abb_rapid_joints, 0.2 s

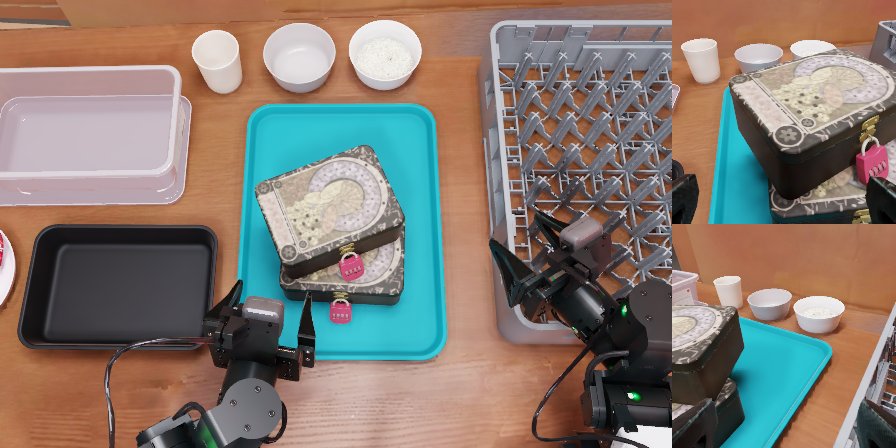R joints -6 43 9 21 -36 -3, 279 -184 188, 85 49 -18, 49 -87 -6, 66. L joints -59 35 7 6 -45 -15, 219 118 167, 95 -20 -26, -21 -98 0, 82. Camera 27 34 911, 36 1 -93, -3 -100 -2
T_ROB_R: MoveAbsJ [-5.7,42.9,9.3,21.2,-36.1,-3.4], vmax, fine, tool0;
T_ROB_R: g_MoveTo 65.9;
T_ROB_L: MoveAbsJ [-59.2,34.8,7.2,6.2,-45.4,-15.2], vmax, fine, tool0;
T_ROB_L: g_MoveTo 81.7;

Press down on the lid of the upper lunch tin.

T_ROB_R: MoveAbsJ [-5.4,54.6,18.9,19.4,-48.6,-14.4], vmax, fine, tool0;
T_ROB_R: g_MoveTo 55.7;
T_ROB_L: MoveAbsJ [-66.2,48.9,16.0,1.4,-59.6,-31.3], vmax, fine, tool0;
T_ROB_L: g_MoveTo 76.2;
